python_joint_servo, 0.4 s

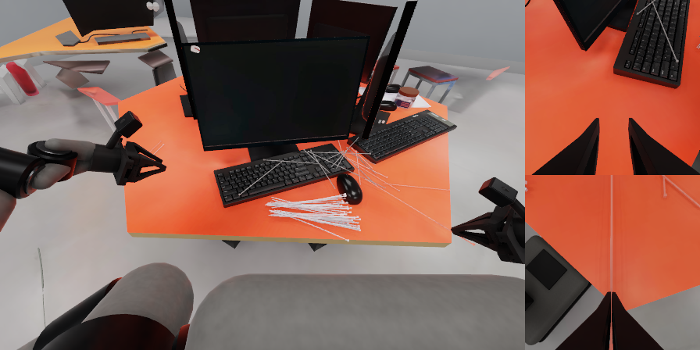R joints -34 126 -72 -125 52 -15 -30, 289 -379 53, 46 41 -79, 64 -77 -2, 1. L joints 44 72 75 -131 53 38 -65, 429 325 126, 49 -61 -62, -79 -61 -3, 26. Torso joints 477. Base. Camera 64 61 466, 70 1 -72, 1 -100 -1
right.servo_j([-0.590, 2.205, -1.264, -2.180, 0.907, -0.266, -0.527])
right.gripper.move(0.001)
left.servo_j([0.774, 1.256, 1.309, -2.279, 0.929, 0.657, -1.138])
left.gripper.move(0.026)
torso.move(0.477)
base.move(0.000, 0.000, 0.000)

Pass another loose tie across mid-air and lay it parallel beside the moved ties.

right.servo_j([-0.681, 2.241, -1.080, -2.351, 0.874, -0.115, -0.676])
right.gripper.move(0.000)
left.servo_j([0.713, 1.383, 1.238, -2.355, 0.980, 0.602, -1.184])
left.gripper.move(0.027)
